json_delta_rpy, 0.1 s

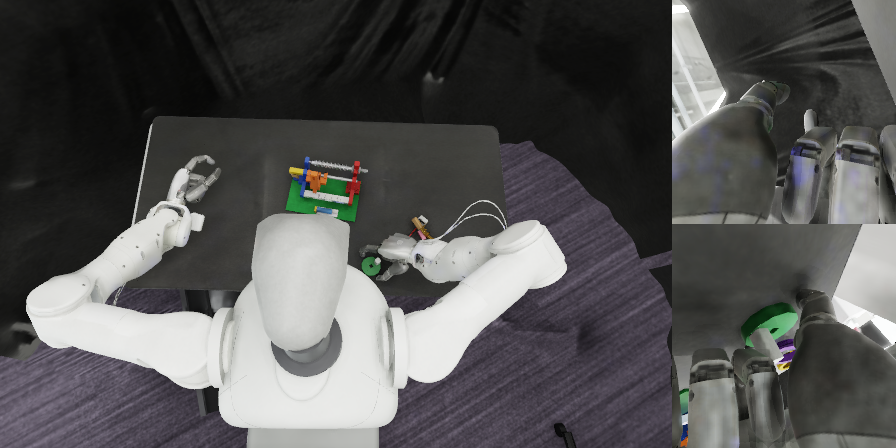R 236 -182 7, -26 43 -87, -86 -52 0, 73, tips -49 -58 201, -46 -143 198, -17 -77 100, 3 -78 93, 23 -84 83. L 491 276 185, 52 -84 -18, 77 55 -34, 30, tips -45 75 198, -43 114 198, -20 75 101, 1 77 96, 18 80 85. Camera -9 -42 1240, 30 -2 -95, -2 -100 1

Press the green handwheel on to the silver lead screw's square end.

{"right": {"grip": 0.77}, "left": {"grip": 0.34}}
